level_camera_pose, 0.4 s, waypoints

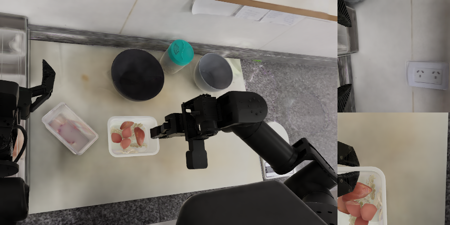R 330 833 200, -13 99 -2, -98 -13 -12, 9. L -63 686 333, 1 24 97, 100 -1 -1, 95. Camera 894, 39 87 29, 91 -41 0
R582708300487599498402487488009 L484671333501524597600499499095

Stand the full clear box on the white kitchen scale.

R583707300488599498401488488000
